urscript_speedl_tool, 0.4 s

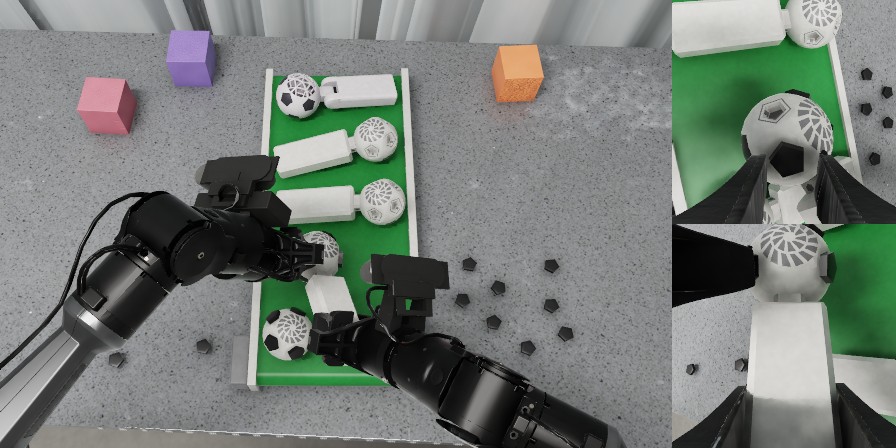R 0 685 200, -50 72 47, 85 52 11, 44. L -52 672 276, 46 84 29, 88 -42 -20, 29. Camera 850, -1 91 42, 100 1 0

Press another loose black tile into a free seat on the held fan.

speedl(in_tool([0.000, 0.000, 0.000, 0.00, 0.00, 0.00]), a=5) # right
rq_move(255) # right
speedl(in_tool([-0.008, -0.003, 0.012, 0.01, -0.03, -0.01]), a=5) # left
rq_move(251) # left
